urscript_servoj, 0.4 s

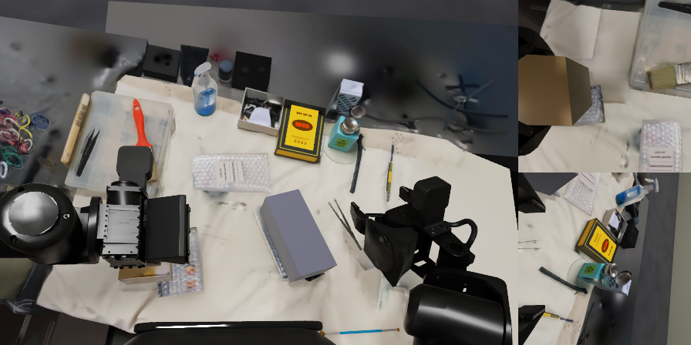R joints 28 -13 -26 -151 1 70 42, 358 -327 135, 76 23 -60, 28 -96 0, 105. L joints -90 53 -108 -141 167 1 79, 255 110 140, -1 0 -100, 0 -100 0, 76. Camera 150 6 846, 33 -14 -93, -4 -99 13
servoj([0.4839, -0.2241, -0.4603, -2.6299, 0.0102, 1.2273, 0.7390]) # right
rq_move(0) # right
servoj([-1.5686, 0.9328, -1.8921, -2.4620, 2.9094, 0.0107, 1.3801]) # left
rq_move(70) # left

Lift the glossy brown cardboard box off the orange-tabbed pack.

servoj([-1.6044, 1.3087, -1.9693, -2.4646, 2.8024, 0.3528, 1.3446]) # left
rq_move(167) # left
